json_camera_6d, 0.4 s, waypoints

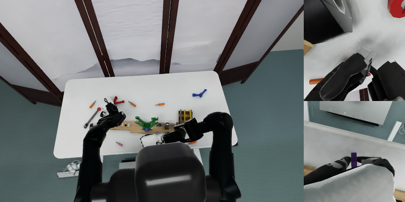R -21 272 1096, -3 38 93, -95 27 -15, 9, tips -18 144 183, -14 175 188, -25 143 149, -46 148 144, -68 151 138. L -270 19 1272, 37 0 93, -70 -66 27, 33, tips 44 116 189, 44 187 194, 49 130 149, 69 135 140, 89 138 130. Camera 1143, 0 -47 -88
{"right": {"position": [-0.021, 0.272, 1.096], "rotation": [0.309, 0.885, -0.348, -0.950, 0.275, -0.147], "gripper": 0.009, "thumb": [-0.018, 0.144, 0.183], "index": [-0.014, 0.175, 0.188], "middle": [-0.025, 0.143, 0.149], "ring": [-0.046, 0.148, 0.144], "little": [-0.068, 0.151, 0.138]}, "left": {"position": [-0.270, 0.019, 1.272], "rotation": [-0.616, 0.748, 0.249, -0.695, -0.664, 0.275], "gripper": 0.033, "thumb": [0.044, 0.116, 0.189], "index": [0.044, 0.187, 0.194], "middle": [0.049, 0.130, 0.149], "ring": [0.069, 0.135, 0.140], "little": [0.089, 0.138, 0.130]}}

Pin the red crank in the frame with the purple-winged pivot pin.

{"right": {"position": [-0.021, 0.272, 1.096], "rotation": [0.309, 0.885, -0.348, -0.950, 0.275, -0.146], "gripper": 0.000, "thumb": [-0.018, 0.144, 0.183], "index": [-0.014, 0.174, 0.188], "middle": [-0.025, 0.143, 0.149], "ring": [-0.046, 0.148, 0.144], "little": [-0.068, 0.151, 0.138]}, "left": {"position": [-0.271, 0.019, 1.272], "rotation": [-0.614, 0.746, 0.256, -0.695, -0.665, 0.272], "gripper": 0.000, "thumb": [0.044, 0.119, 0.189], "index": [0.045, 0.182, 0.194], "middle": [0.049, 0.130, 0.149], "ring": [0.069, 0.135, 0.140], "little": [0.089, 0.138, 0.130]}}
